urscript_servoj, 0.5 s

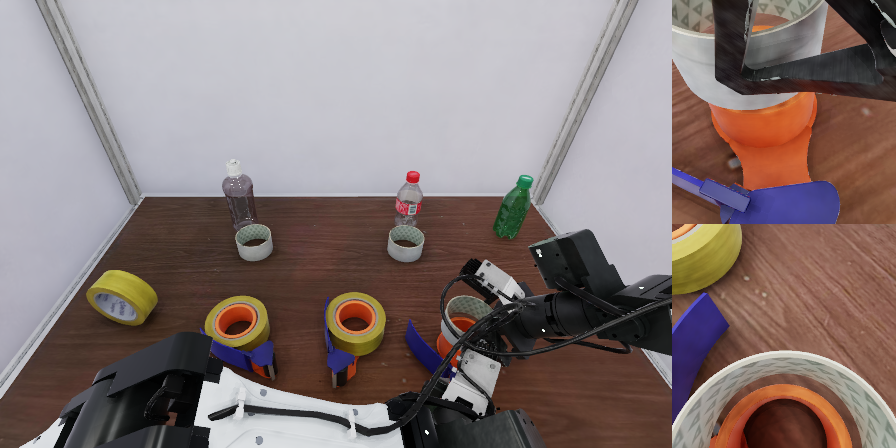R joints 26 71 33 -14 -16 -19, 258 -226 82, 41 50 -76, 78 -63 0, 78. L joints -86 143 110 -17 -44 -38, 163 -180 48, 73 -40 -55, -50 -87 -3, 37. Camera -80 6 575, 77 0 -63, 0 -100 0
servoj([0.4464, 1.2447, 0.5728, -0.2364, -0.2840, -0.3381]) # right
rq_move(41) # right
servoj([-1.4951, 2.5020, 1.9157, -0.2890, -0.7722, -0.6676]) # left
rq_move(154) # left

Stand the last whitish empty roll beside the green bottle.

servoj([0.4432, 1.2230, 0.6022, -0.3062, -0.2829, -0.3407]) # right
rq_move(57) # right
servoj([-1.4951, 2.5020, 1.9208, -0.2981, -0.7690, -0.6678]) # left
rq_move(190) # left
